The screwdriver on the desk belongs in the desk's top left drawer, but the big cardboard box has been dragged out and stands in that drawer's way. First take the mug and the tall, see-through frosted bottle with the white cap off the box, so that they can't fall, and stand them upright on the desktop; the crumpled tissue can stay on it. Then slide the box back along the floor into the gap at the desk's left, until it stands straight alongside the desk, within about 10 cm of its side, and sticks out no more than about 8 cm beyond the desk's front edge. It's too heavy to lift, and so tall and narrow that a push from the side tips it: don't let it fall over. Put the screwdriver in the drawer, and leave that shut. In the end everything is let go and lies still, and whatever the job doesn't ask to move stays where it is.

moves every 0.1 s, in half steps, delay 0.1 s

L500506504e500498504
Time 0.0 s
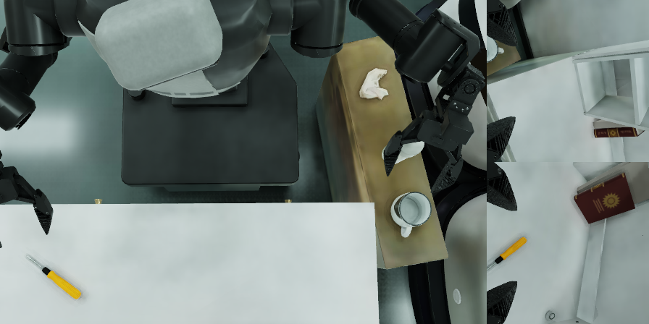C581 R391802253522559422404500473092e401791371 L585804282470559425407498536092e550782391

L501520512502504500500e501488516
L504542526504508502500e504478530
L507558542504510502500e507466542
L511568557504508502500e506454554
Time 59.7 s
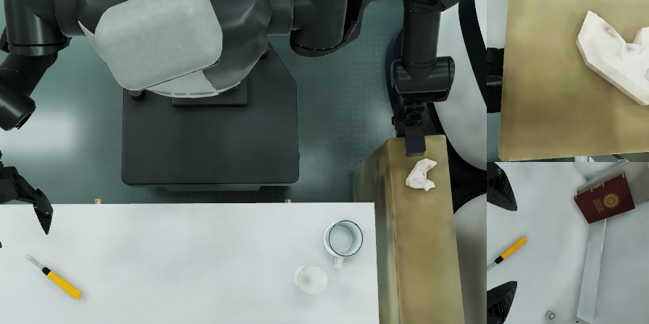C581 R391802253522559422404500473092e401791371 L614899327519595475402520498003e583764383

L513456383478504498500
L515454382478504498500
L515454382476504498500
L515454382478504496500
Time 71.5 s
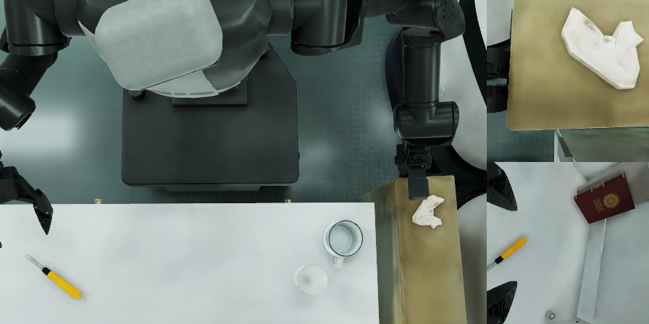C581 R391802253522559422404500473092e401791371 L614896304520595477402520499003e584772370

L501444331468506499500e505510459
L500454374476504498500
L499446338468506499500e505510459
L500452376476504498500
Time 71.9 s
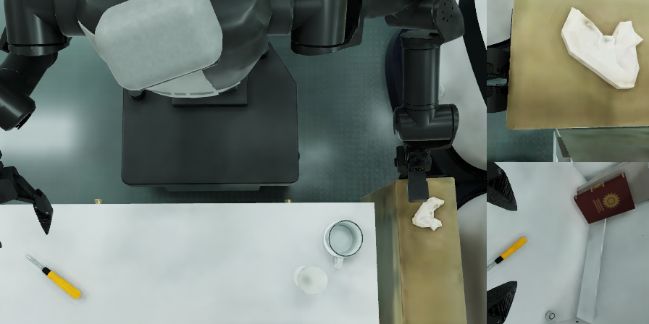C581 R391802253522559422404500473092e401791371 L614895303520595478402520499003e583772369

L500500500500500500500
L500500500500500500500
L501494490
L501496492
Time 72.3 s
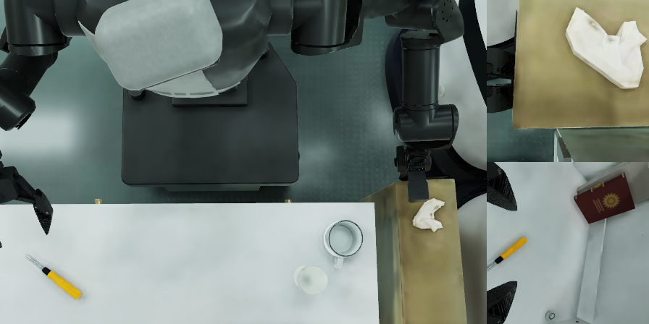C581 R391802253522559422404500473092e401791371 L614894298520595474402520499003e583772369

hold
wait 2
L501496488498500500500
L502496476494500498500
L503494468492500499500
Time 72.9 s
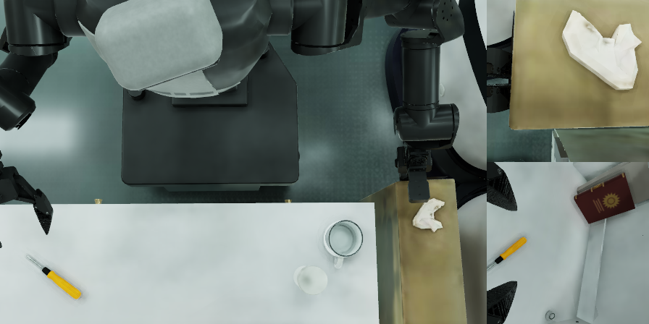C581 R391802253522559422404500473092e401791371 L614894298520595474402520498003e583772369

L503486460490500499500
L502478450488502499500
L501474440488502499500
L503474432486502499500
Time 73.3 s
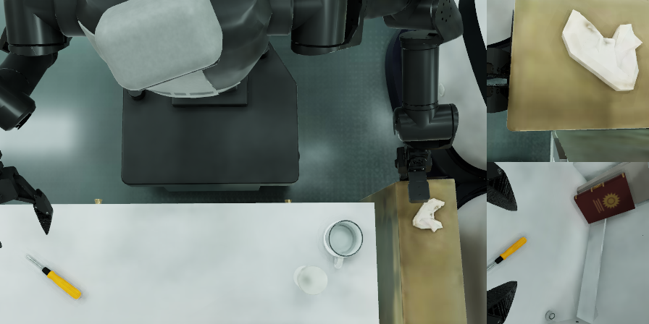C581 R391802253522559422404500473092e401791371 L614895298520594474402520498003e583773369

L502474426484504499500
L502468422484504499500
L500458420482504497500
L500452418480504498500
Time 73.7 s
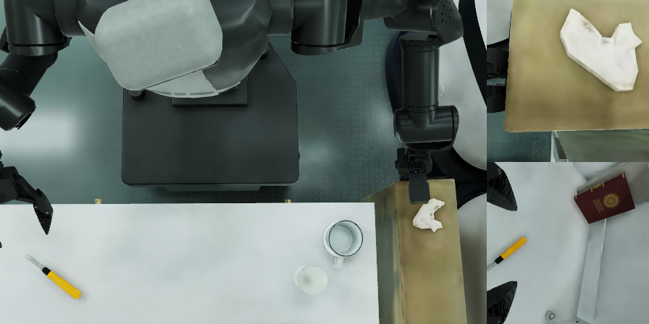C581 R391802253522559422404500473092e401791371 L614895297520595474402520498003e583773368

L501454412480504500500
L511458407480502498500
L516458402480502496500
L516460402480504496500
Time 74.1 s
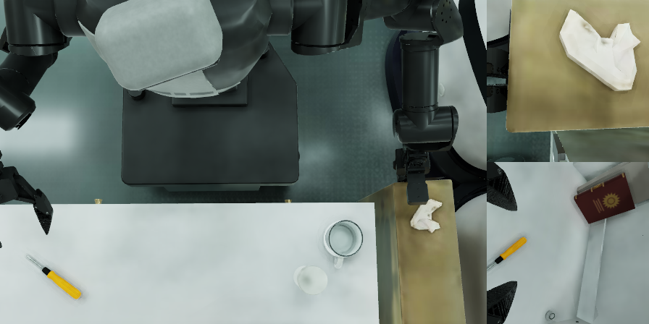C581 R391802253522559422404500473092e401791371 L612894297518595474402518498003e583773368

L519460382477504494500e501508468
L515456390477504494500
L514448376473504494500e504504476
L514444371473504494500e506504471
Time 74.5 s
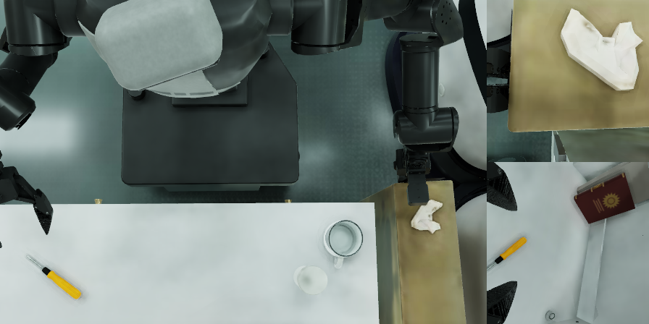C581 R391802253522559422404500473092e401791371 L613895297518595475402518498003e583773368

L513448387478504496500e504502476
L520432316463506493500e505510456
L514450378477504494500
L516446352469504494500e503508464
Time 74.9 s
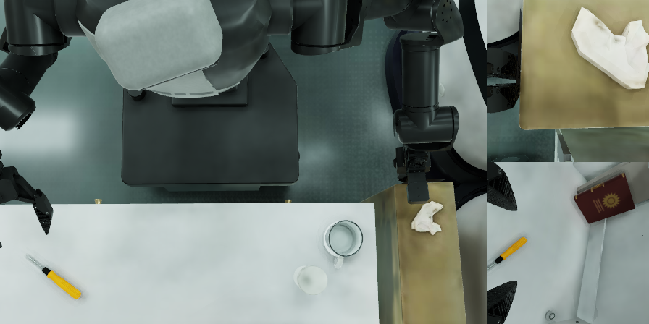C581 R391802253522559422404500473092e401791371 L613894296519595475402519499003e583773368

L513454389478502496500
L500500500500500500500
L500500500500500500500
L501496484
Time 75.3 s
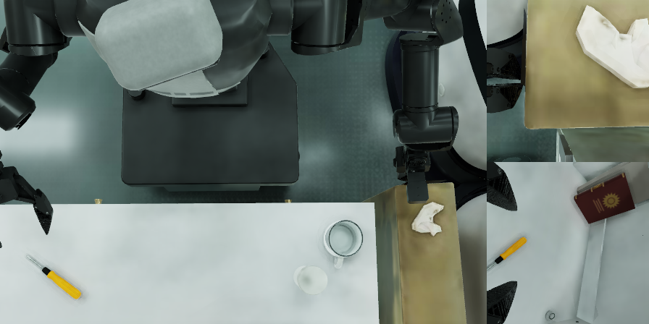C581 R391802253522559422404500473092e401791371 L613895298518595476402519499003e583773368

hold
L499504512
L498502506
L498502504
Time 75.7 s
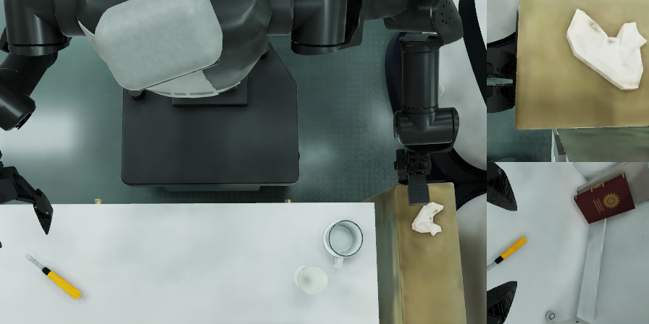C581 R391802253522559422404500473092e401791371 L613894297518595475402519498003e583772369

L498502504
L498502504
L498482524492502507540
L497462544485502513540
L504432554481502518532
L503408542477502520514
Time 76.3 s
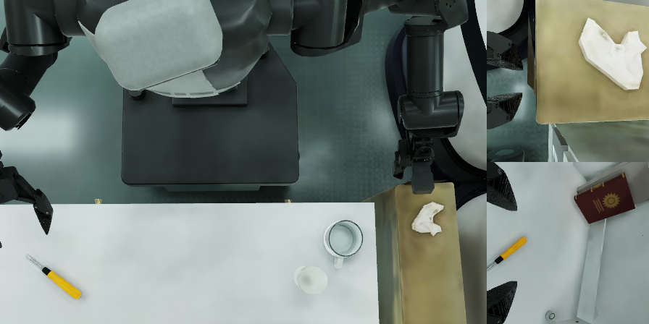C581 R391802253522559422404500473092e401791371 L611887303509594466400509498040e584766378

L508414529479502516505
L508434525483502513500
L503466516492502507500
L505490508
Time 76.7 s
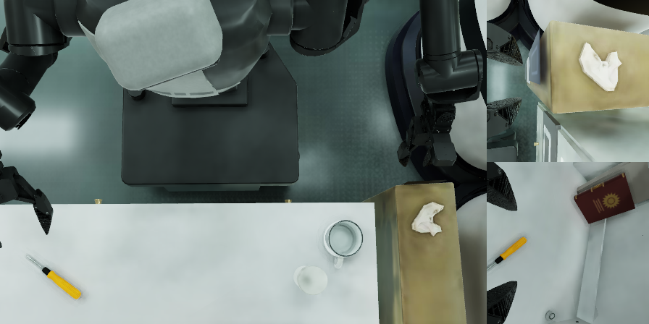C581 R391802253522559422404500473092e401791371 L612874307500589455400500500044e585756389

hold
hold
hold
L490510503498500498500e492506505
L463534511496500496500e473522514
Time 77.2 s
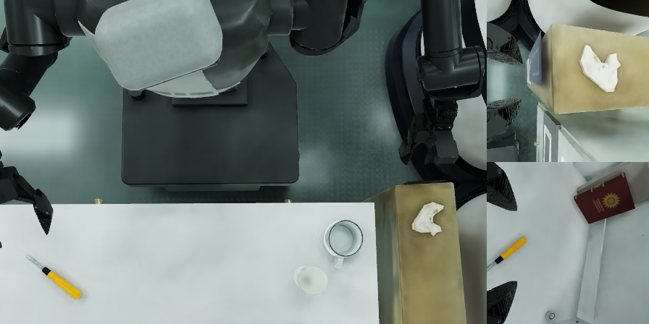C581 R391802253522559422404500473092e401791371 L612874307501589454400501500044e583757391

L413564519492502495500e448544526
L354582512484506497500e422560530
L293578490476508502500e402570530
L248556462470508506500e389572521
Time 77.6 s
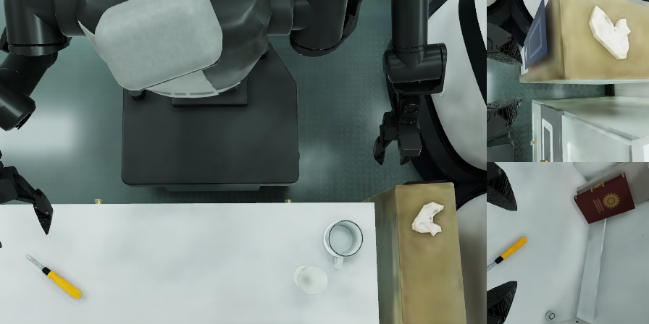C581 R391802253522559422404500473092e401791371 L588887308504583445400506503044e571766395

L222520436465510511500e387566511
L231484421463508513500e396556502
L276464427467506513500e415540497
L354468449479504510500e445524494
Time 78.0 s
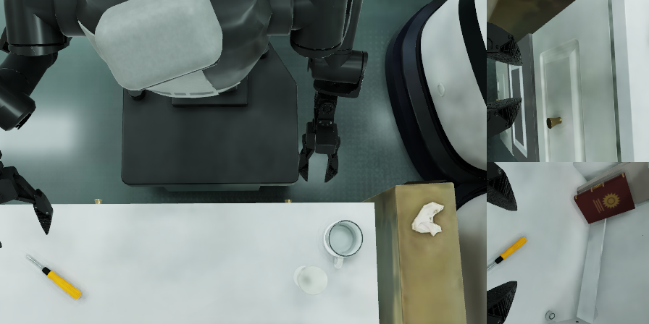C581 R391802253522559422404500473092e401791371 L539886293495567426400502508044e553776397

L438486481492502507500e478510498
L486496495
L500498498
hold
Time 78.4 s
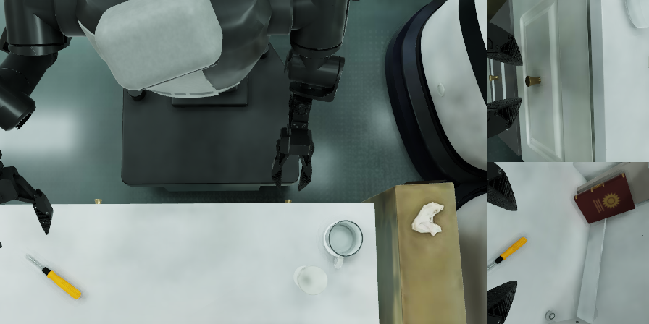C581 R391802253522559422404500473092e401791371 L531884291493564424400500509044e548779395

hold
L499512484e495514484
L498536454e486536455
L495542442e486542445
L495522462e491526467
L495506488
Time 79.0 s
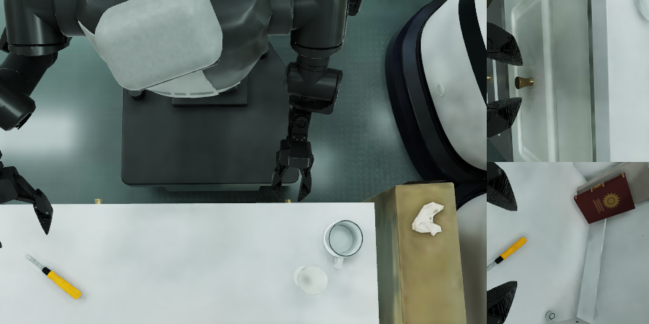C581 R391802253522559422404500473092e401791371 L531890283493564423400500509044e547783390

hold
hold
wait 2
R500500500500500500462 L500500500500500500460
R500500500500500500462 L500500500500500500460
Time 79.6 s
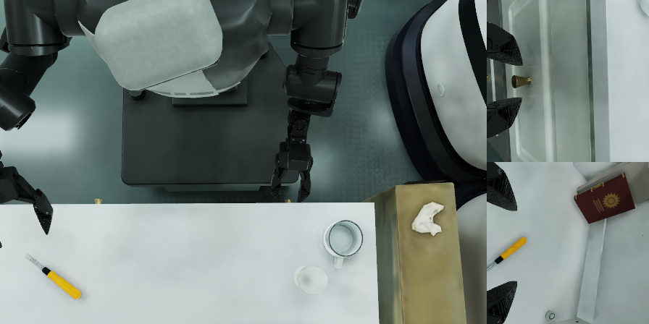C581 R391802253522559422404500473088e401791371 L530890283493564424400500509036e546784389

R500500500500500500468 L500500500500500500465
R500500500500500500485 L500500500500500500482
L500500500500500500482
L500500500500500500482
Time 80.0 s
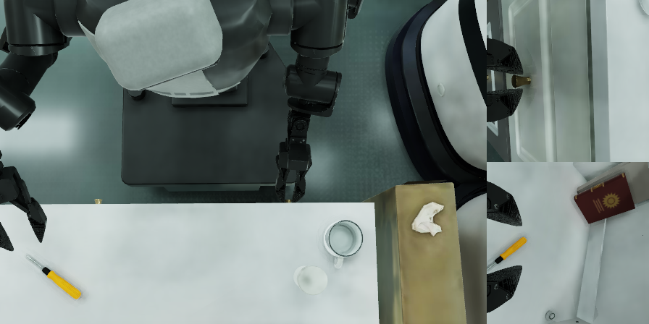C581 R391802253522559422404500473055e401791371 L530890283493564424400500509019e546784389

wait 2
R500512496502496500500 L501500510
R499522492502490502500 L502500520
R497530490504488502500 L500500528
R495530490504488502500 L500500528e530488504
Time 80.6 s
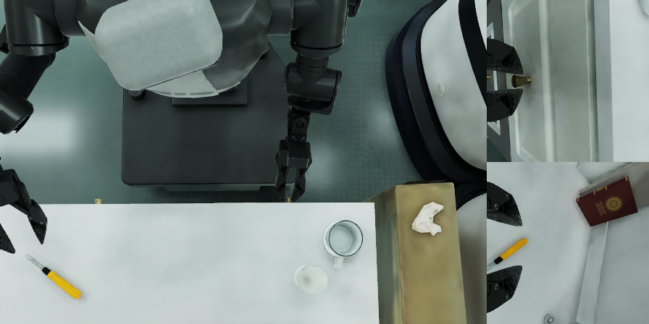C581 R391805252526560424405500468055e399791371 L530890286493564423400499509019e547783390

R495522492502492502500e466488505 L502500520e536492497
R495522492502492502500e462486505 L500500522
R494528494504490504500 L500500528
R493532491504490502500 L501500534
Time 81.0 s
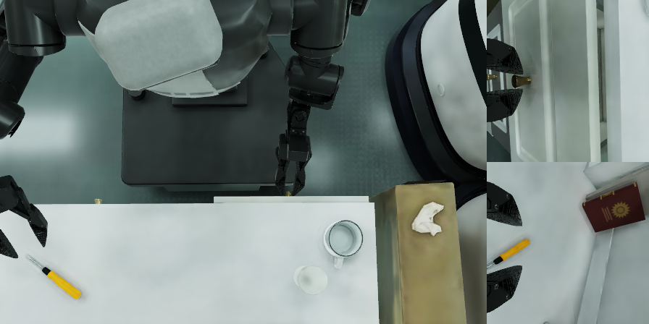C581 R390810250530562427408498461055e393789371 L530890290493564423400499509019e551782391

R499530490504488502500 L501500534e517488509
R497530490504488502500 L501500534e521488506
R499526490504490502500 L500500530
R497526490504490502500e467488493 L500500530
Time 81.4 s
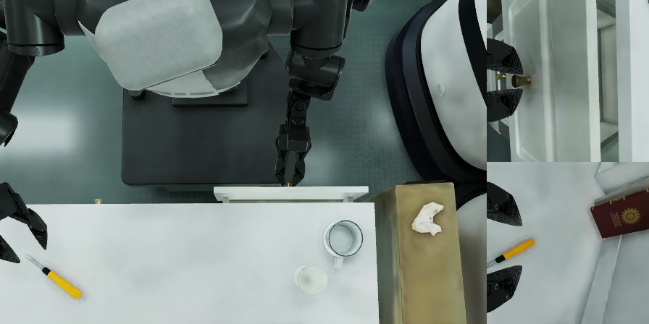C581 R390816248534564431411498454055e388788369 L530890296493564423400500509019e553779393

R499526490502488502500e465486493 L501500532
R495530492504490504500 L501500536
R498532494504490502500 L501500534
R499528490504488502500 L501500534e511490507
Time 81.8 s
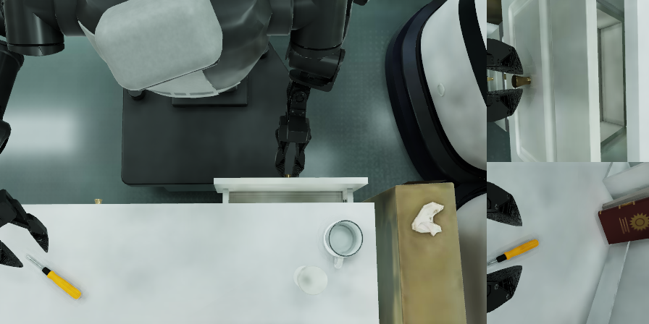C581 R390820246539566435415498447055e383786367 L530890302493564423400499509019e553778395

R497530490504488502500 L501500534e512490505
R499516492502492500500 L500500524
R498518494502494500500 L502500522
R499522492502492502500 L500500526
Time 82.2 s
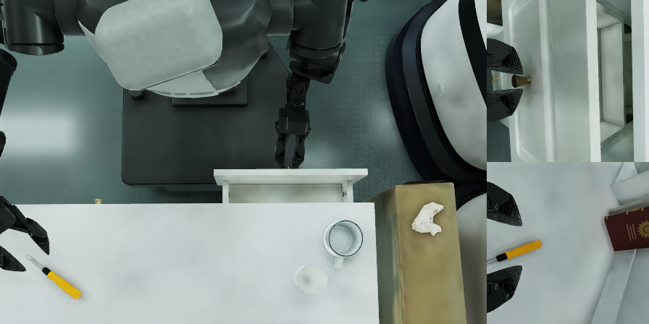C581 R389825244542567439419498442055e380785364 L530890306493564423400500509019e554776396

R497528490504490502500 L501500534
R499528490504488502500 L501502536
R497526490504488502500 L501502536
R499528490504488502500 L501502536
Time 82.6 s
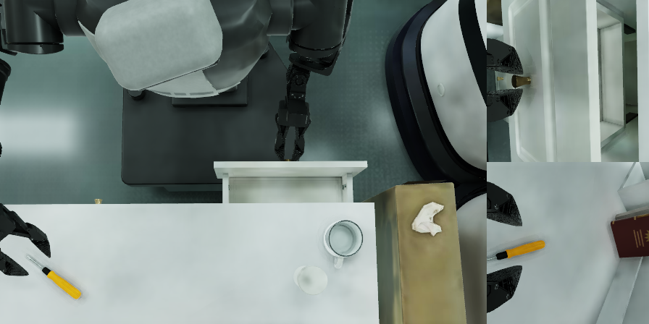C581 R389830242546569444424498436055e377784361 L530890312493564423400500509019e554775398

R497516492502494502500 L502502524
R498518494502494502500 L502502522e510496501
R497520492502492502500 L502500524e510494501
R497524492504490502500 L500500528
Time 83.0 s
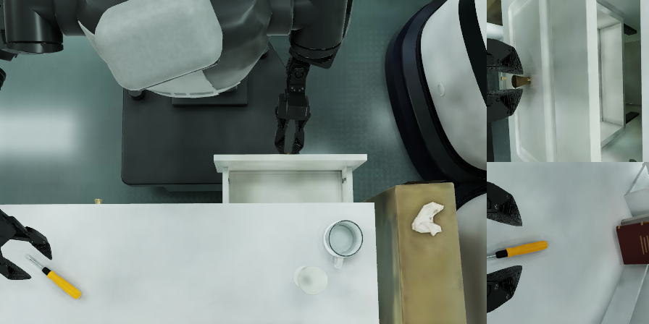C581 R388834241548570447427498431055e375783357 L530890316493564423400500509019e554774399

R497522492502492502500 L500502526
R497520492502492502500 L502502524
R498518494502494502500 L502502522
R498514494502494502500 L502502522
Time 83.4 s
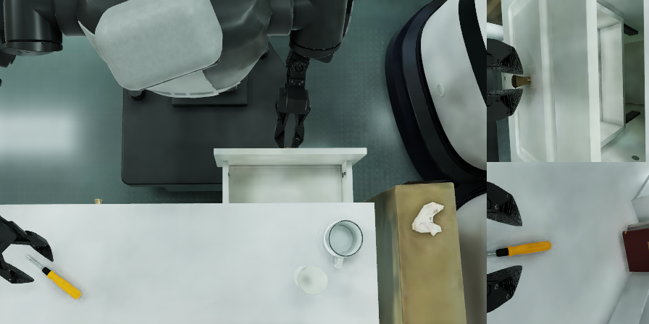C581 R388838239550572451431499427055e373782354 L530890320493564423400499509019e554773399

R498514494502494500500 L502502520
R498514494502494502500 L501502518
R498510496 L501502514
R500508498 L501502514
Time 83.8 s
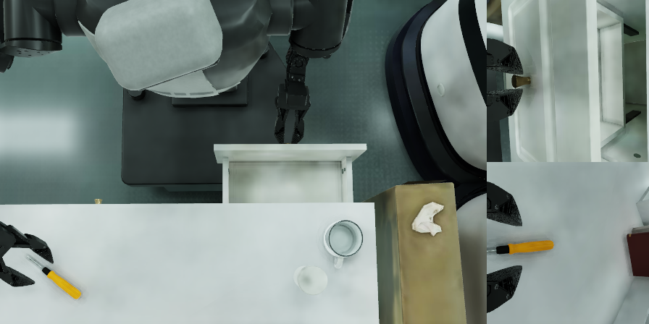C581 R388840239551572454434499425055e372781351 L530890322493564423400499509019e554773400

R498508498502496500500 L501500514
R498508496 L501502514e510498497
R498508496 L501502512e510498497
R500508498500496500500 L501502510
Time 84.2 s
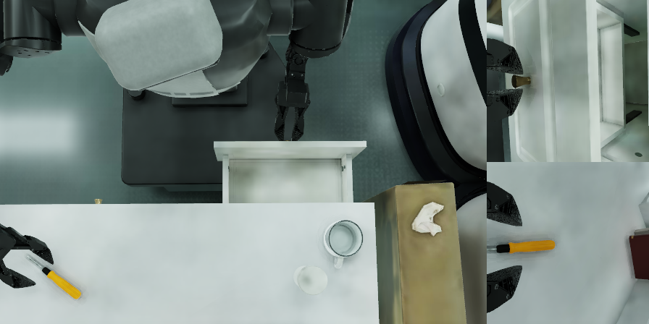C581 R388841238552573455435499424055e371781349 L530890324493564423400500509019e555773400

R500508498 L501500510
R498508496502498502500 L501500510
R498508496502496502500 L501502512
R498506496 L501502512
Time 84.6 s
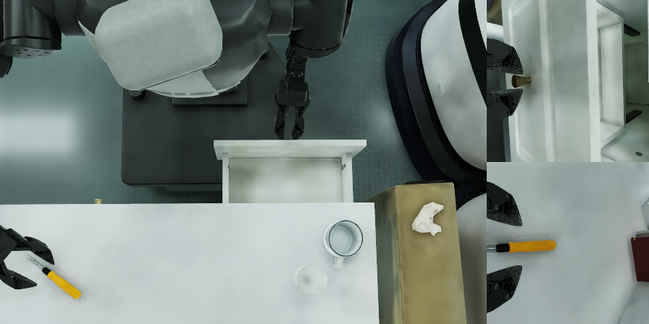C581 R388843237553573457437500422055e371781348 L530890324493564423400499509019e555773400

R498508498 L501502512
R500508498500498500500 L501502512
R498508498500496502500 L501502514
R498508496 L501502514
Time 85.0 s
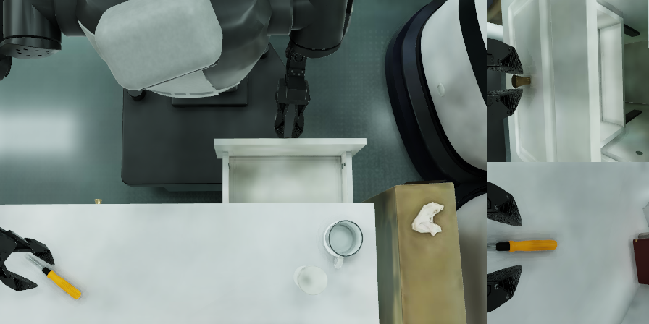C581 R388844237553574458439499421055e371781346 L530890325493564423400499509019e555773400

R498506498 L501502512
L501502508
L502502506
L502500506
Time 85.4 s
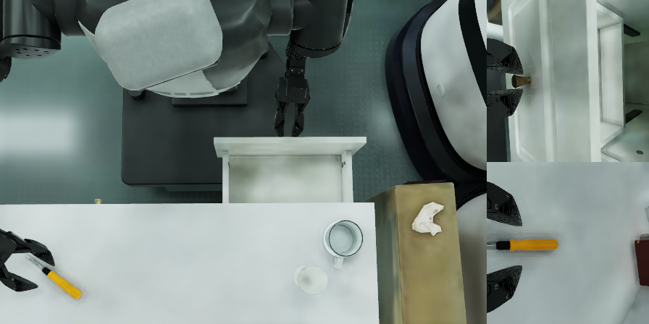C581 R388845237553574458439499421055e371781346 L530890326493564423400499509019e554772400

L500500506
L500500504
hold
hold
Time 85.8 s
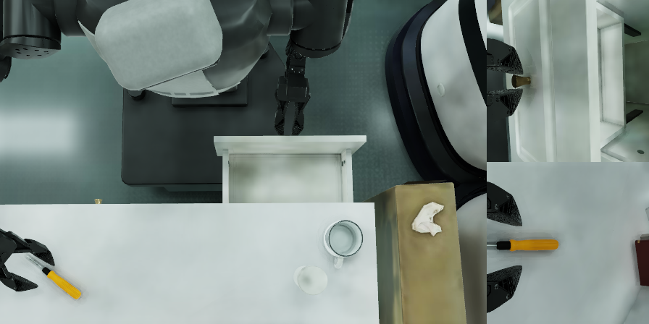C581 R387845237553574459439499421055e371781345 L530890327493564423400499509019e555772400

R504514498502498500494
R508526495502498500494
R508528495500500500495
R508520495
R506518498
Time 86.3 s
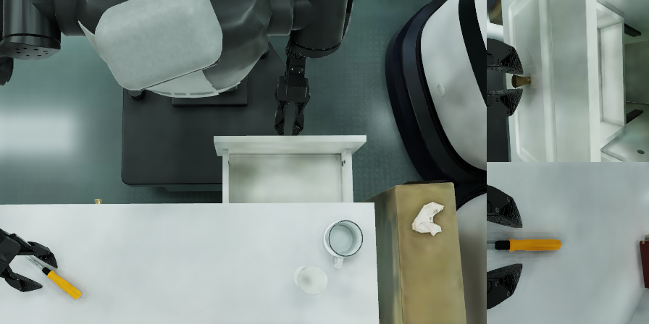C581 R388850236553574459440499420050e372781344 L530890327493564423400499509019e555772401

R504514496
R504514498
R504510498
R506510500
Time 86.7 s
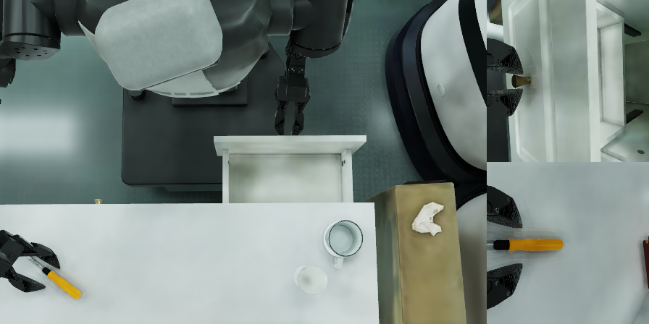C581 R389852236553574459440499420050e373782343 L530890327493564423400499509019e555772401

R504510498
R504510498
R502506498500498498500
hold
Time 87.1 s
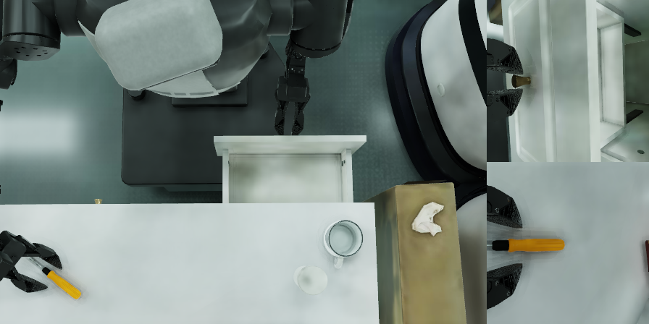C581 R389854235554574459440499420050e373782342 L530890327493564423400499509019e555772401

hold
hold
hold
R502500500500500500460
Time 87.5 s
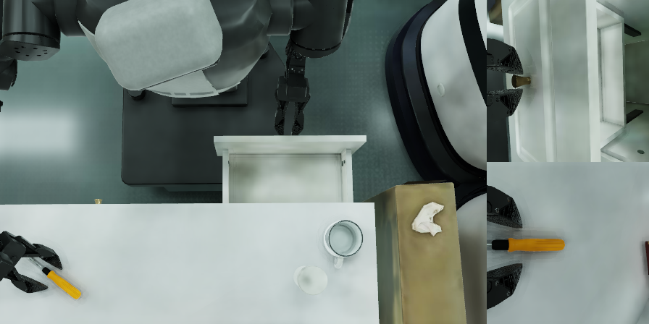C581 R390854235554574459440500420050e374782342 L530890327493564423400499509019e555772401

R502500500500500500460
R502500500500500500460
R500500500500500500477
R500500500500500500481
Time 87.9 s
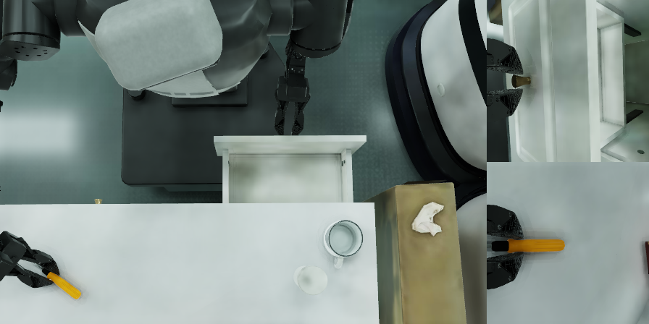C581 R390854235554574459440500420019e373782342 L530890327493564423400499509019e555772401

R500500500500500500481
R500500500500500500481
R504470504
R511440509
R535424531498494498490
R559430556496490496490
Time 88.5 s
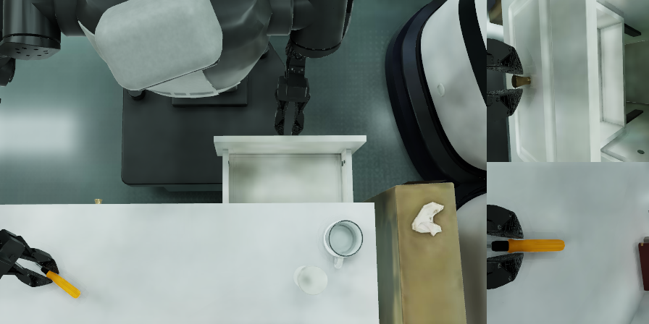C581 R393845238555573460441500419019e372782347 L530890327493564423400499509019e555772401

R563450561498490496490
R554464554498492498490
R550470550498492498490
R535480535498494498490
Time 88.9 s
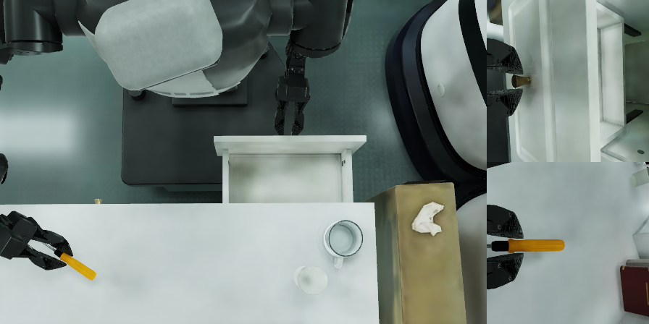C581 R404836249559572462446500416019e372781357 L530890327493564423400499509019e555772401

R533480534500494498490
R541472541500494496490
R550468548498492496490
R533480534
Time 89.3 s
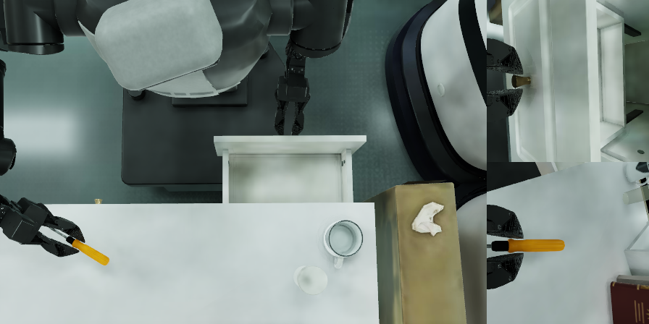C581 R412831256562570464450500413019e373781363 L530890327493564423400499509019e555772401

R533480534500496498490
R535476535500496498490
R537476535498494498490
R528482528
